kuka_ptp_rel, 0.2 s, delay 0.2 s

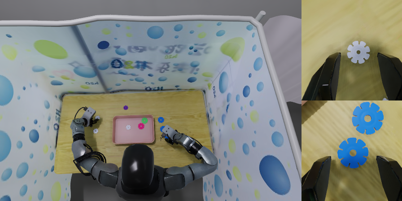R joints -45 -71 50 -23 59 50 10, 231 -147 34, 25 33 -91, 79 -61 -1, 50. L joints -49 67 -41 50 -38 17 -53, 326 326 36, 47 -30 -83, -54 -84 0, 40. Camera 44 -23 1134, 36 0 -93, 4 -100 2

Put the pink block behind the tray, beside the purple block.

L: PTP_REL {A1 1.28, A2 2.14, A3 0.19, A4 -7.07, A5 -1.41, A6 3.81, A7 2.28}
L: GRIP(51.9)
